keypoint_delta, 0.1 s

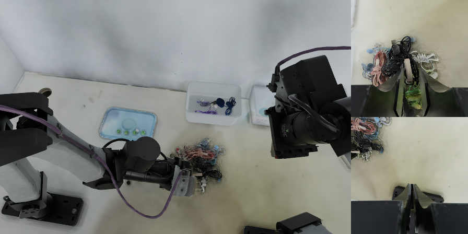R 217 514 238, -4 91 41, 99 0 11, 4. L 49 672 238, 92 39 0, -18 42 -89, 23. Camera 715, 0 85 53, 100 0 0

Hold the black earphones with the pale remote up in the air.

R500500500505500501496499500 L487465500501498509497507491
